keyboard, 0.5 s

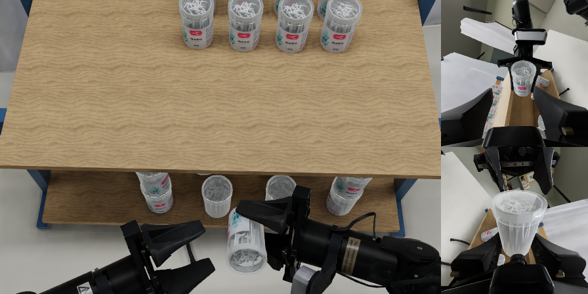R 36 714 248, -92 16 35, 1 -90 43, 47. L -28 675 199, 90 5 44, 15 91 -40, 65. Camera 989, 0 89 46, 100 0 0

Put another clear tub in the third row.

R> a8 r4 s1 i2 q3 l2 x44 L> a2 f1 s13 i2 e3 j1
